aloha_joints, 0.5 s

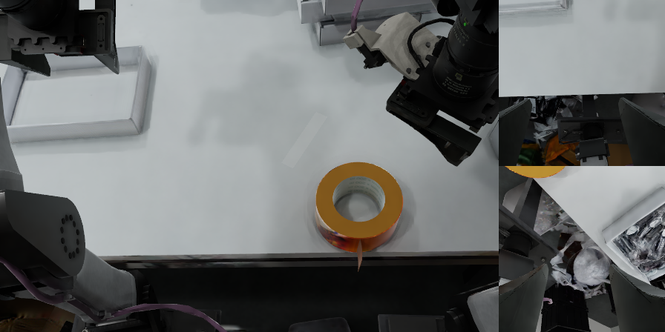R joints 19 79 90 -94 2 -36, 197 -191 241, 13 0 -99, 81 -58 11, 62. L joints 11 86 109 -88 5 9, 270 275 305, 45 1 -89, 1 -100 0, 87. Camera -128 6 721, 51 10 -86, 5 -100 -9
[0.191, 1.493, 1.907, -1.533, 0.079, 0.161, 1.00, 0.327, 1.371, 1.567, -1.639, 0.040, -0.624, 0.72]

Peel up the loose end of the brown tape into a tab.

[0.191, 1.493, 1.907, -1.533, 0.079, 0.161, 1.00, 0.313, 1.392, 1.594, -1.647, 0.036, -0.628, 0.71]
